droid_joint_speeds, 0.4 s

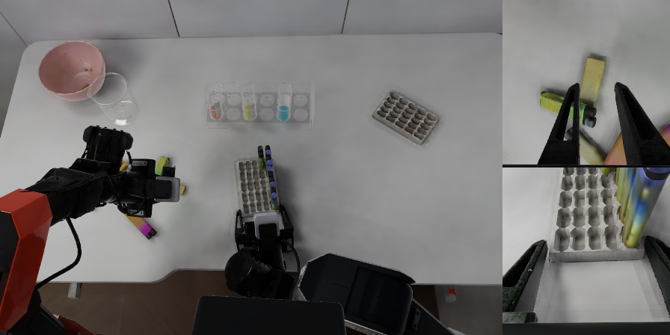R joints 69 127 -42 -51 -55 32, 277 10 14, 92 14 -36, 14 -99 -2, 77. L joints -11 101 -52 15 -25 81, 309 200 59, 28 -49 -83, -94 5 -34, 26. Camera 8 -15 868, 40 5 -92, 3 -100 -4

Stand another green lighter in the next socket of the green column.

[0.00, 0.00, 0.00, 0.00, 0.00, 0.00, 0.31, 0.17, -0.01, -0.13, 0.39, 0.24, 0.45, 0.74]
